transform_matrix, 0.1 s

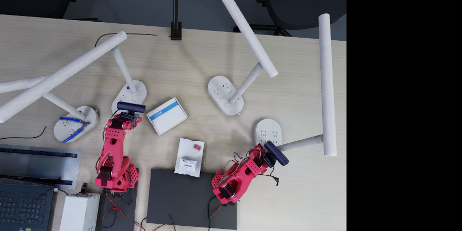R 117 -313 52, 39 -45 -80, -74 -67 1, 0. L 187 168 103, 38 -2 -93, 9 100 2, 39. Camera -1 1 885, 26 2 -97, 7 -100 -1
right matrix: 0.541 -0.743 0.394 0.117 -0.594 -0.669 -0.446 -0.313 0.595 0.007 -0.803 0.052; gripper: 0.000
left matrix: -0.923 0.086 0.375 0.187 0.086 0.996 -0.018 0.168 -0.375 0.016 -0.927 0.103; gripper: 0.039

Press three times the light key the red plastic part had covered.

right matrix: 0.525 -0.743 0.414 0.118 -0.578 -0.669 -0.468 -0.313 0.625 0.007 -0.781 0.044
left matrix: -0.922 0.087 0.376 0.187 0.086 0.996 -0.018 0.168 -0.377 0.016 -0.926 0.104; gripper: 0.040
